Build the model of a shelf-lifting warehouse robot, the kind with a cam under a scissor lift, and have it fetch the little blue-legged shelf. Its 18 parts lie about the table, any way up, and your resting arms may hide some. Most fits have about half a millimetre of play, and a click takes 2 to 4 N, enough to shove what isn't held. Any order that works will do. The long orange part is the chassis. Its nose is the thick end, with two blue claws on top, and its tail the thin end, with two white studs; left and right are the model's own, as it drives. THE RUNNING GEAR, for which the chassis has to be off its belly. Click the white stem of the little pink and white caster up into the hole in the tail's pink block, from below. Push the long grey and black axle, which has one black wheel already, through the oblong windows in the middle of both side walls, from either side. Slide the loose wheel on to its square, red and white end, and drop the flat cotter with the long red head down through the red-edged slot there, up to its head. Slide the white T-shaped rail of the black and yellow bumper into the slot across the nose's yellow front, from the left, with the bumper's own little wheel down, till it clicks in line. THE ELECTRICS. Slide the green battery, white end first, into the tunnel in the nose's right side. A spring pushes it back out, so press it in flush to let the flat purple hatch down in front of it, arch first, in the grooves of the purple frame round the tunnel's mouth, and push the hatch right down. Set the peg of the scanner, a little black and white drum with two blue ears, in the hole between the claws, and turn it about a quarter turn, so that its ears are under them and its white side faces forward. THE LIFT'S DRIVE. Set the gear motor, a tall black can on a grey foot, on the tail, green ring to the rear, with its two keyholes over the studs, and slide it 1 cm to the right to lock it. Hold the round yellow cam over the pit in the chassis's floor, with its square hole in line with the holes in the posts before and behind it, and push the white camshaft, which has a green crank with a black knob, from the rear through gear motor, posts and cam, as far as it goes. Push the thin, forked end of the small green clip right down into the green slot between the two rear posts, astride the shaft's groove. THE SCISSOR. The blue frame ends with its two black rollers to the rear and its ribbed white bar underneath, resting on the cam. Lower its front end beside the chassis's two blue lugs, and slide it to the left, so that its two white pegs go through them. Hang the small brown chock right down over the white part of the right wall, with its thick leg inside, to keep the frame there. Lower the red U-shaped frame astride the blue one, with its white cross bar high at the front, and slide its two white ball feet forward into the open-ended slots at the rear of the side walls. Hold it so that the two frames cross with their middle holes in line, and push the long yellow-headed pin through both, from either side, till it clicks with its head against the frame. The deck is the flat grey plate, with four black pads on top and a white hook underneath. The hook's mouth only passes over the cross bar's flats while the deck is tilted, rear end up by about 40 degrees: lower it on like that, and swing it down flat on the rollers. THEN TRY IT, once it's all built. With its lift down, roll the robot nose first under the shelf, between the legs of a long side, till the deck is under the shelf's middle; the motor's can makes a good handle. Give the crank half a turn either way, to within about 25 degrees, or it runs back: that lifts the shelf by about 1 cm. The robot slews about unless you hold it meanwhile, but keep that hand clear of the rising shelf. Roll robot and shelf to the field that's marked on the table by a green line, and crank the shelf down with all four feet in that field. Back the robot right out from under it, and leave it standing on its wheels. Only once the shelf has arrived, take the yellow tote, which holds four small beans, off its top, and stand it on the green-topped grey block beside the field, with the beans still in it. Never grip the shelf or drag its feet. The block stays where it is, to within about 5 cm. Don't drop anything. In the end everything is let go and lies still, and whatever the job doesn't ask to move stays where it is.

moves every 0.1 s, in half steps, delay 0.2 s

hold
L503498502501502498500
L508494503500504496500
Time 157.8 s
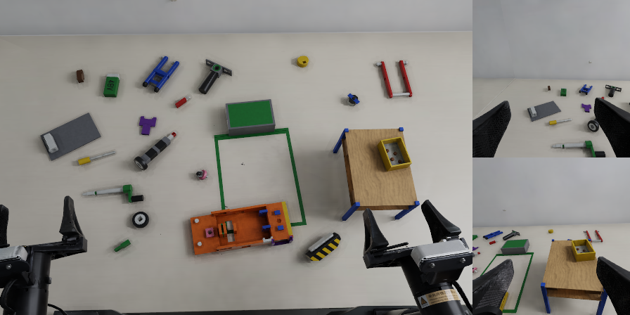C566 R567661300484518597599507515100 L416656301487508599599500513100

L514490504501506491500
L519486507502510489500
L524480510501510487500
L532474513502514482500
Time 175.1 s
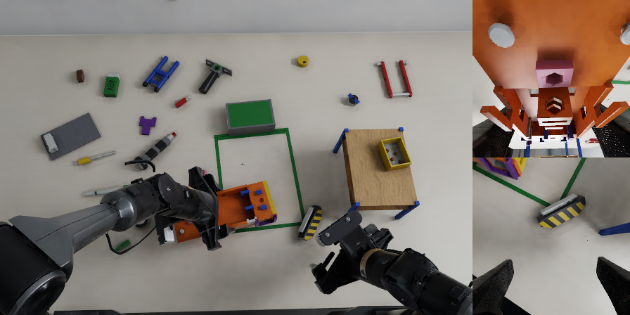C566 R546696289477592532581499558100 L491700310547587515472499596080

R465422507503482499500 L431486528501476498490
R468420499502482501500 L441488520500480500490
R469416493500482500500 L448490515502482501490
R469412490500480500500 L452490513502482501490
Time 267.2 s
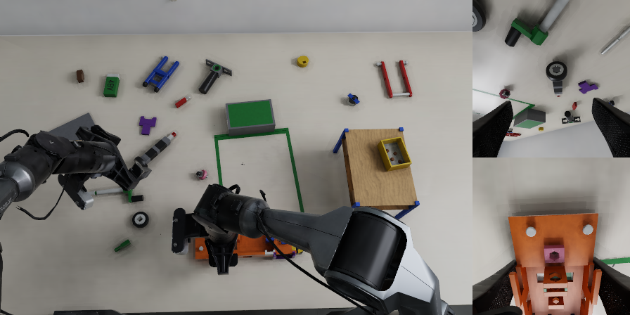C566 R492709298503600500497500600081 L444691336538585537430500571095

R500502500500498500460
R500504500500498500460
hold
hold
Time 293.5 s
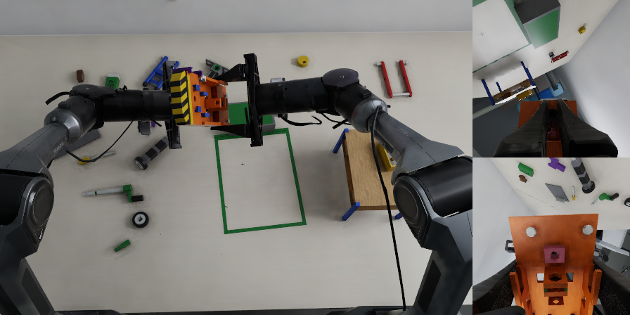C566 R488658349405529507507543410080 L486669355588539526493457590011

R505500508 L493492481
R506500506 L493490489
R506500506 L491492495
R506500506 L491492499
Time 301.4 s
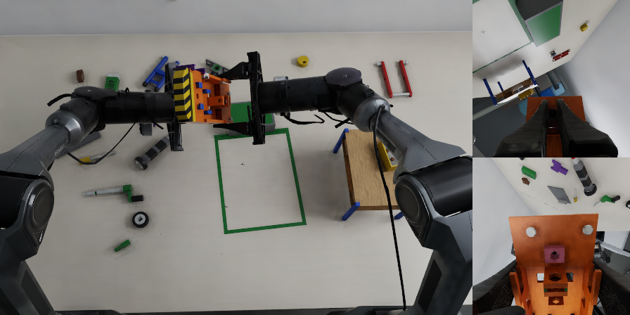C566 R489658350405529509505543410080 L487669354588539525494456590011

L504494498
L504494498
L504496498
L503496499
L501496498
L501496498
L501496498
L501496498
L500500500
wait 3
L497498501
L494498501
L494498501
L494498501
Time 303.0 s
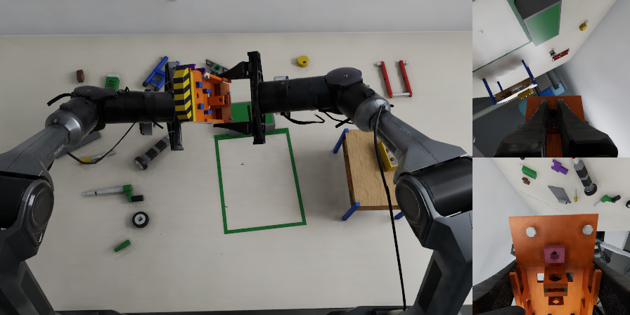C566 R490658350405529509505544410080 L487668354588539526494456590011

L496500500
L496502500
L494506501
R503500502 L490510505
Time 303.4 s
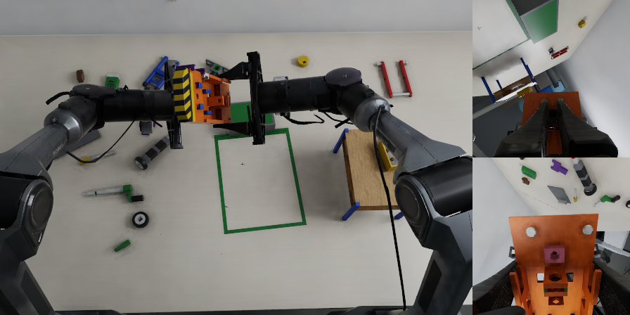C566 R489658350405529508506543410080 L488667354589537525494455589012

R506500506 L487512506498494503490
R506500506 L489512507498496503490
R504500505 L489510507500496504490
R504500505 L490510505498496503490
R504500505 L490510505
R505500503 L492510505
R503500502 L493510503
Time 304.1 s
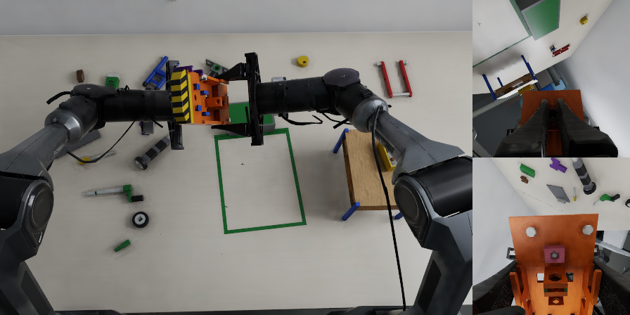C566 R488658350405529508506543410080 L488666354590537524494456589012

L493508503
L493508503
L493508503
L495506504
L495506504
L496506502
L496504502
L497504501
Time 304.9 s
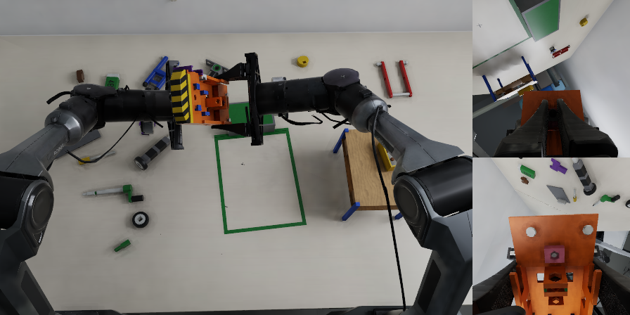C566 R488658350405529508506543410080 L488667354589538524494456590012

hold
hold
R498498496 L505500496
R498498496 L507498493
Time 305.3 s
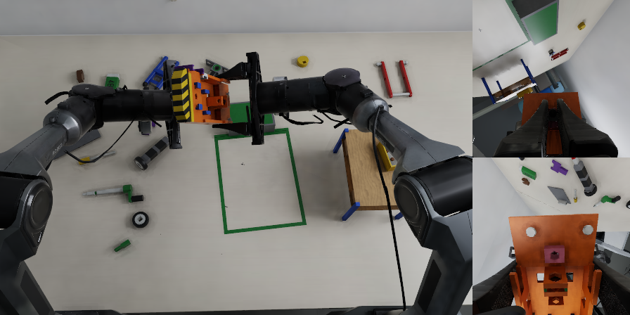C566 R489658350405530509505543410080 L487667355588539526493456589012

R499496497 L507498493
R499498497 L507498493
L506498494
L506498494
L503498492
L501500491499502497490
L503500492
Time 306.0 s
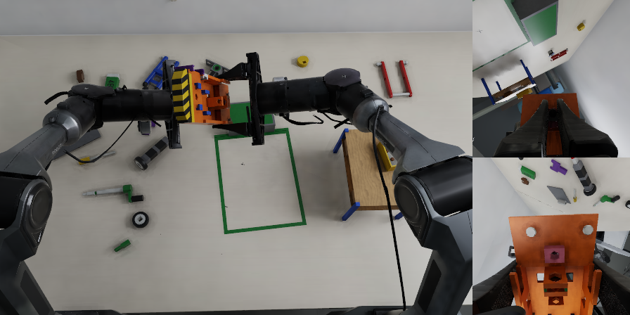C566 R489658350405529508505543410080 L486668355588539526493456589012

L504496493
L504494498
L506492499
L506492499
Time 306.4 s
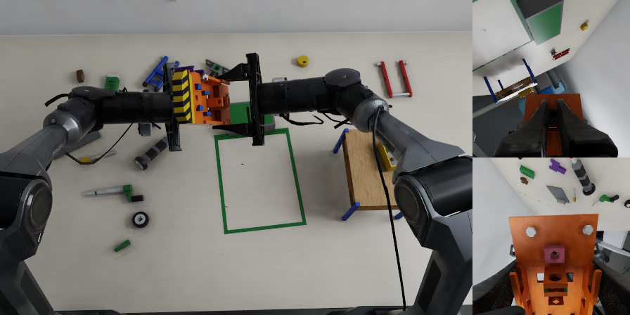C566 R489659350405529508506543410080 L487668354589539525493457590012

L507492500
L508490498
L510490499
L510490499
L510492499
L510492499
L508492498
L508492498
L506494499
L504498498
hold
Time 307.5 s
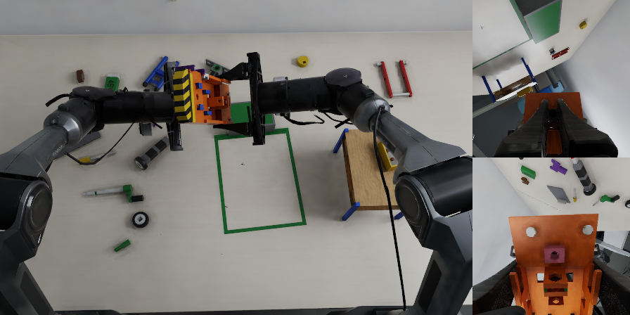C566 R489658350405529508506543410080 L487667354589538526493457590012

hold
hold
hold
L501500498
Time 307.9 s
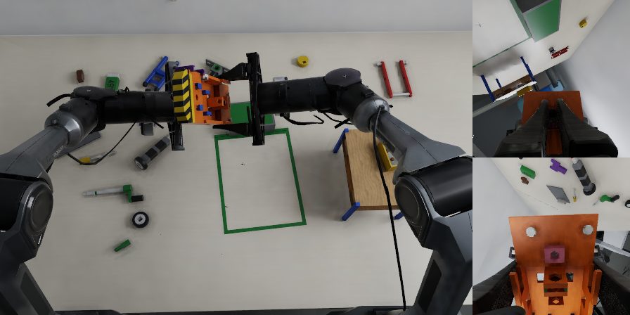C566 R489658350405529508506543410080 L488667354589538526493456590012

L504500500
L507498500
L508496498
L510494499
L513494498
L513492498
L512492500
L513492498
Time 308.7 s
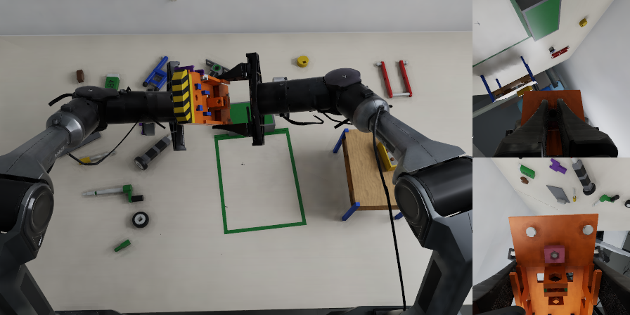C566 R489658350405529508506543410080 L489667353589538526493456590012

L514490500
L515490498
L515488498
L514488497
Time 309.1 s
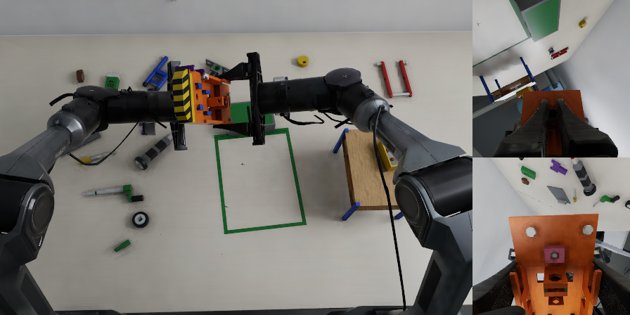C566 R489658350405529508505543410080 L489667354588538526492456590012

L512490496
R497500498 L512490496
R497500498 L512490496
L512490496
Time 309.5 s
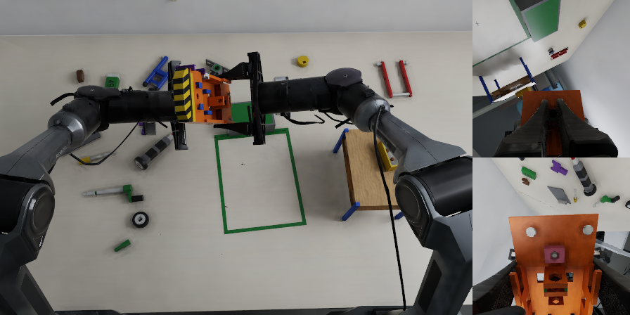C566 R490658350405529509505543410080 L489667354588539527492456590012

R497498498 L510490495
R495500497 L510490495
R495500497 L509492494
R495500497 L509492494
R495500497 L509492494
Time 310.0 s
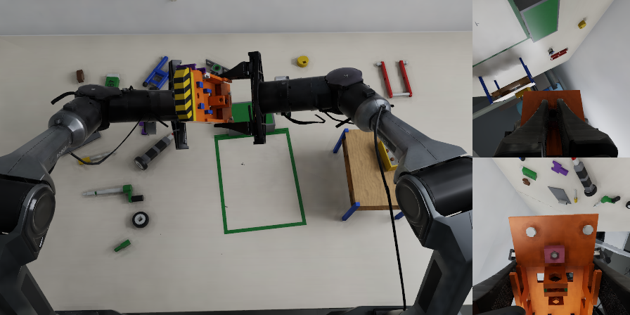C566 R490658351405529509505543410080 L490666354588539527492456590011

R495500497 L497500493
R495500497 L486506492
R495500497 L487506490499502497516
R497500498 L489504491499502497516
L490504494499500497512
R505500503 L486508503
R505500503 L485508505
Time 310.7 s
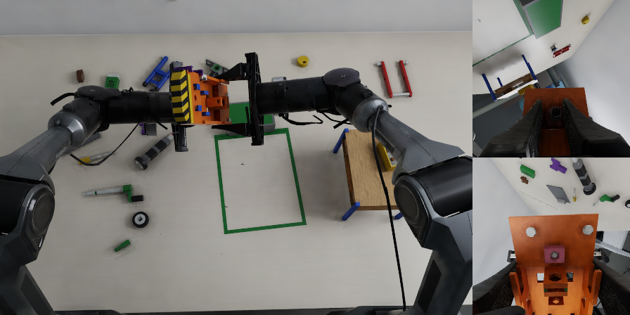C566 R489658350405529508506544410080 L490666352589538524494456590025

R503500502 L485508505
R503500502 L482506503
R503500502 L478502501
L460492496
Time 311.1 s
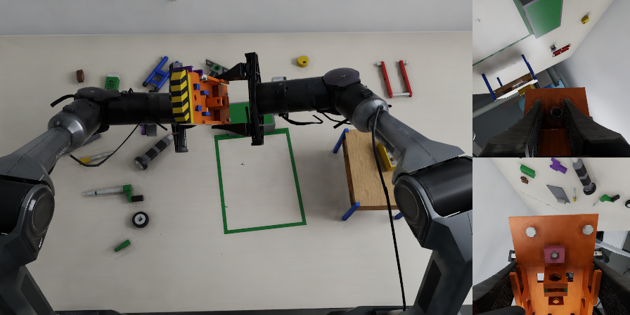C566 R489658350405529508506544410080 L490666352589537525494456589026

L440484491
L436502489500496512500
L444524489501496522500
L446548485502496534500
